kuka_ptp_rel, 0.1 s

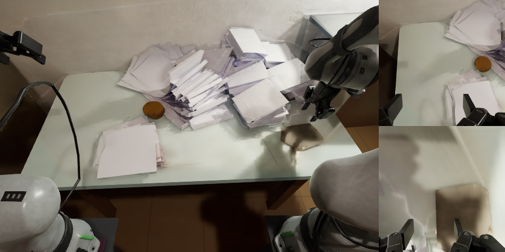R joints -20 11 0 -141 4 152 57, 455 -506 75, 0 3 -100, -99 -17 -1, 62. L joints 4 -65 7 -161 1 127 8, 351 401 404, 50 -2 -87, -2 -100 1, 88. Camera -107 -3 709, 62 -1 -78, -1 -100 0

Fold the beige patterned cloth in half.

R: PTP_REL {A1 -0.43, A2 -3.25, A3 -0.41, A4 -0.73, A5 -0.12, A6 -2.61, A7 -0.64}
R: GRIP(88.0)
